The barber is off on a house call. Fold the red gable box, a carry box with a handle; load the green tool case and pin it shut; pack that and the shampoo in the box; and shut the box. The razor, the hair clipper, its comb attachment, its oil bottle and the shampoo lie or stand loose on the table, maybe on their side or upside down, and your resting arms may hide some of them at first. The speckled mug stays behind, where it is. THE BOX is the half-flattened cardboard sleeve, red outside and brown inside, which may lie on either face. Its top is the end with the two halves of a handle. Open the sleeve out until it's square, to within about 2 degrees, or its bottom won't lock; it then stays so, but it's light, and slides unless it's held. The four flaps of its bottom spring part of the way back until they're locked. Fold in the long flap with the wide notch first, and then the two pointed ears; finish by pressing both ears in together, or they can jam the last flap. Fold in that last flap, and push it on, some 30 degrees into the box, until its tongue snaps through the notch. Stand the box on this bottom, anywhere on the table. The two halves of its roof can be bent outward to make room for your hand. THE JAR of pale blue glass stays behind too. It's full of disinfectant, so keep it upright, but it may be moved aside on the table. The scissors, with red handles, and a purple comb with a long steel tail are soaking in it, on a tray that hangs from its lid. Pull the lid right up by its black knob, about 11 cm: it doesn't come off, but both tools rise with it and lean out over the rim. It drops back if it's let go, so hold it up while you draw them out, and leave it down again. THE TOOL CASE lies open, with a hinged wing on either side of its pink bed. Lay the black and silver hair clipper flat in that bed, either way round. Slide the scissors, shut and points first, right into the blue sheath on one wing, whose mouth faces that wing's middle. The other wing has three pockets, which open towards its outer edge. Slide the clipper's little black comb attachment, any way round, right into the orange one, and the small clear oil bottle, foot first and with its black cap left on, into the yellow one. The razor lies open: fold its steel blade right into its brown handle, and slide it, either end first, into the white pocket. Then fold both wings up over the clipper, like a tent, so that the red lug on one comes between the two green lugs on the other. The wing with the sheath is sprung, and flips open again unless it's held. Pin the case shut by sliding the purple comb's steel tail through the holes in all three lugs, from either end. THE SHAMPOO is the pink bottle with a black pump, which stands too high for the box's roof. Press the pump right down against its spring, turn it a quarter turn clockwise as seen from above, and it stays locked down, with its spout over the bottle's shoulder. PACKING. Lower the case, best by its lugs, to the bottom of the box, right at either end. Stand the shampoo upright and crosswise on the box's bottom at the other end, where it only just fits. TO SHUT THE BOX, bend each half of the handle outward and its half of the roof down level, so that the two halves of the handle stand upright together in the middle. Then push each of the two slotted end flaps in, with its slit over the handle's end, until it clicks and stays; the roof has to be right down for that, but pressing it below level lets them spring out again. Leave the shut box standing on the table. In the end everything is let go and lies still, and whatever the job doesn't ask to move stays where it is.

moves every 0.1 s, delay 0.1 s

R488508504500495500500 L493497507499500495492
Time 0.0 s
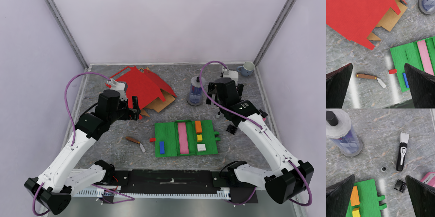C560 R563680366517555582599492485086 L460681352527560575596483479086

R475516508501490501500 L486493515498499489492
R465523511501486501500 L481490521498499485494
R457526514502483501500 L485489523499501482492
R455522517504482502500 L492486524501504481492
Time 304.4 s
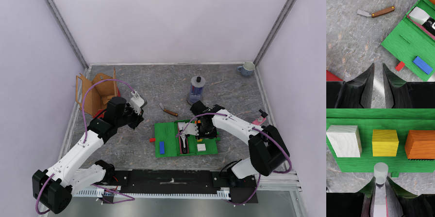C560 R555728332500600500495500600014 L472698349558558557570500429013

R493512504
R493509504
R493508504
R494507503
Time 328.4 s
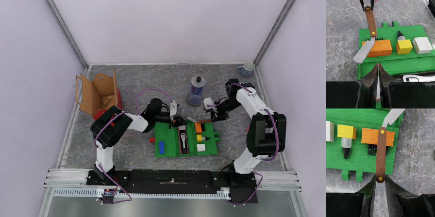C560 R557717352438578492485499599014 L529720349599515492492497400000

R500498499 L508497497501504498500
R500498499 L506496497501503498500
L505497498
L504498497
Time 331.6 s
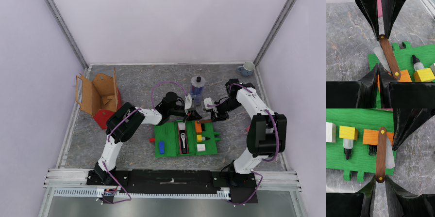C560 R557716351438578491485499599014 L548716355599511487487500401000

L505505492498498502500
L503505493498498502500
R500500502 L501505494498499502500
R500500502 L500505494
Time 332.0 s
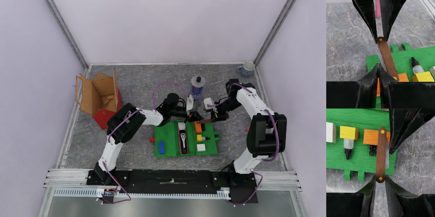C560 R557716351438578491485499599014 L549717354599511488488500401000

R500500502 L500505494
R500500502 L500505494
R500500502 L500505494
R500500502 L500505494
R500500502 L499505494
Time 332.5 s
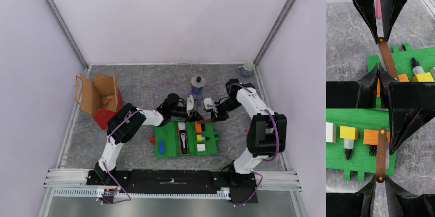C560 R557716351438578491485499599014 L549717354599512489489500401000

R500500502 L499504494
L498504494
L498503495
R500500502 L498502496
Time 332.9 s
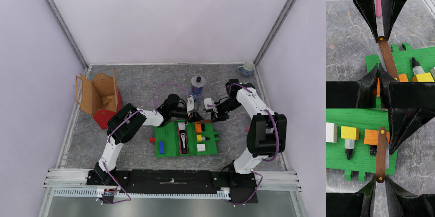C560 R557716351438578490485500599014 L549718354599512489489499401000

R500500503 L499500497
R500500503 L500499497
R500500503 L500499497
R500500503 L500499497
R500500503 L500499498
R500500503 L500499498
R500500502 L500499498
R500500502 L500499498
R500500502 L500499498
R500500502 L500499498
R500500502 L500499498
R500500502 L500499498
R499500502 L500499498
R500500502 L500499498
R500500502 L494497510
R500500502 L489496521
R500500502 L476489519
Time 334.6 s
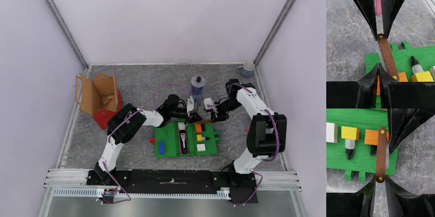C560 R557716351438578491485500599014 L548719353598514488488497401000

L466480516
R500500497 L460474511503498498500
R504495487496500500490 L457466510506496497500
R508490482496500500490 L457464509507496497500
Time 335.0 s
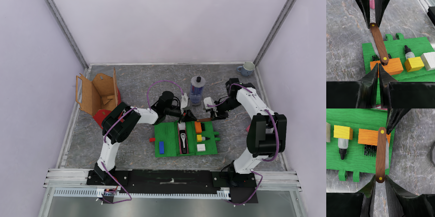C560 R557716354438578495485495599014 L538715352597514483484491402000

R511486476495500500490 L457468513507495497500
R513486466494500499490 L454475518506492498500
R513489457492501499490 L452479521506491499500
R513494451491501499490 L453481519506491500500
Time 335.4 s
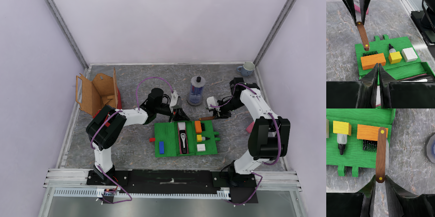C560 R560711353438578500486489598014 L526705349597511480480493402000

R514502444489501499490 L454479518506491500500
R514506441488501499490 L454479517506492500500
R513508441488501499490 L454482516505492501500
R514508437488502498490 L467491517504492501500
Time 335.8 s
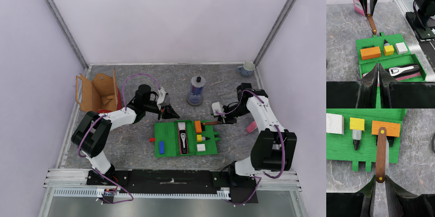C560 R564711343438578502490489599014 L514696349598510480481495402000

R515508435489502498490 L479500517504492502500
R513508441488501498490 L490507517503492502500
R510515445488500498490 L493510519503491503500
R507521450487499499490 L494509521504490502500
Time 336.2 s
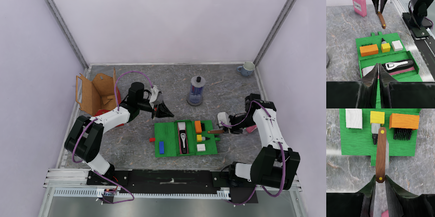C560 R569711332439579506494487599014 L510694348597510479480494402000

R504531456487499500490 L494507522505490502500
R502532465488499500490 L495506520504491502500
R499528474489498499490 L496504519504492501500
R499525481491498499490 L498503514503493501500
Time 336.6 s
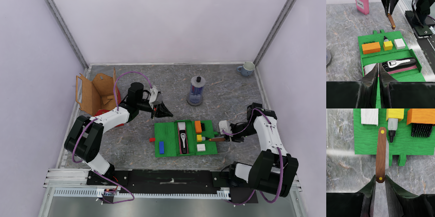C560 R570719325438579503494491599014 L508695350598511484484497401000

R499522483491499499490 L500503509501496501500
R499521482490499500490 L501502505
R499520480490499500490 L501501502
R499516480490499500490
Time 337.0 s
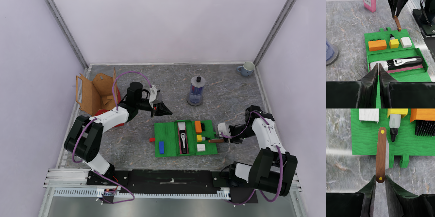C560 R570723326439579505494490599014 L508696353598512488488498401000

R498515479490499500490
R497515479489499500490
R496517478489499500490
R497515478488499500490 L501498500
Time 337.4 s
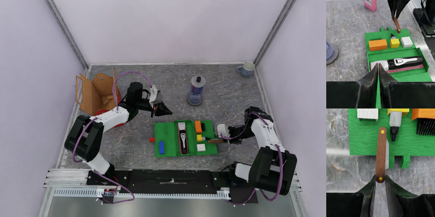C560 R570726326439579506494488599014 L508697353598513488488497401000

R497512478488499500490 L501498499
R497509478488499500490 L501498499
R497508477488499500490 L501498499
R497508476488500500490 L501498499
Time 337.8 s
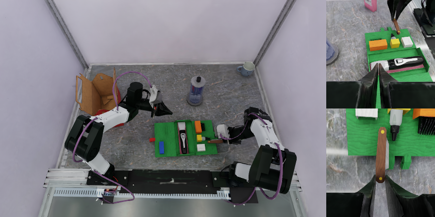C560 R570727327439579506494488599014 L508696353598512488488498401000

R497508476488500500490 L501498499
R497506477488500500490
R497503482490500500490
R498501487493500500490
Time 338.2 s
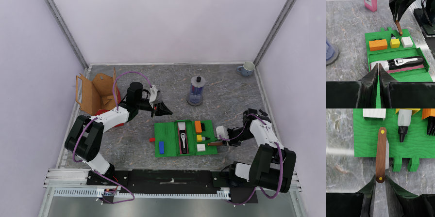C560 R569729323440580500493495600014 L508696353598512488488498401000

R499500492496500501490
R500500496
hold
hold
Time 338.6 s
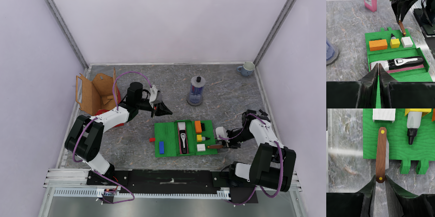C560 R569729320439579496493500600014 L508696353598512488488498401000

R500499502
R500499502
R500499502
R500499502
hold
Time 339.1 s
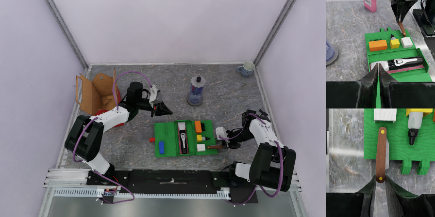C560 R569729320439579496493500600014 L508696353598512488488498401000

hold
hold
hold
hold
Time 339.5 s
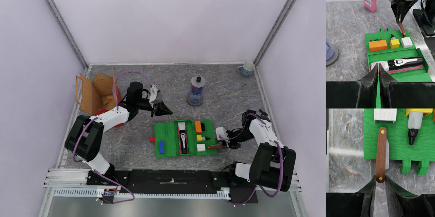C560 R569729320439579496492499600014 L508696353598512488488498401000

hold
R498501501
R496503500
R493504500
R491504500
R487503502
R485501503
R483501503
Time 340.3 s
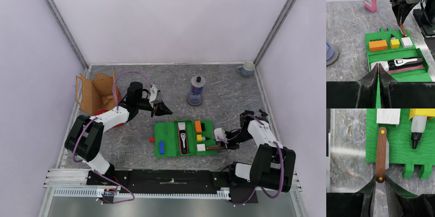C560 R567730319440580494491500600014 L508696353598512488488498401000

R483500503501503501490
R483500504501503501490
R483499505501503502490
R485500505501503502490
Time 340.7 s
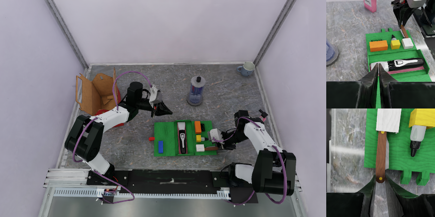C560 R563730319441580494490500600014 L508696353598512488488498401000

R485500504502503502490
R485499504502503502490
R486499504502503502490
R488499505502503502490
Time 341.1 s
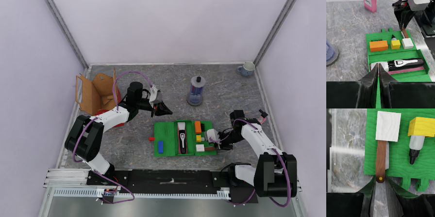C560 R560730319441581494491500600014 L508696353598512488488498401000

R491500506502503503490
R493499506502502503490
R494499506502502503490
R494499505502501502490
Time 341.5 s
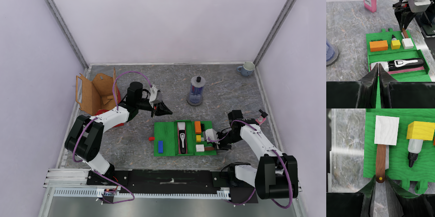C560 R559730319441581495492501600014 L508696353598512488488498401000

R494499505502501503490
R495499505502501502490
R496499504502501502490
R497499503
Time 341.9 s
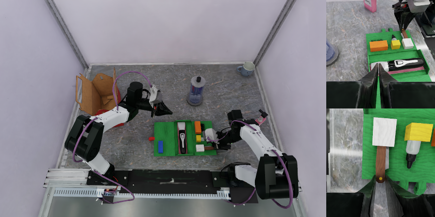C560 R558730320440580496493500600014 L508696353598512488488498401000

R498499502
R498499501
hold
hold
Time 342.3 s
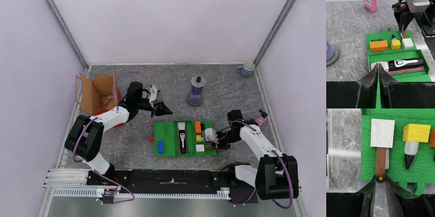C560 R558730320440580497494499600014 L508696353598512488488498401000

hold
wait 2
R500499500500500500514
hold
hold
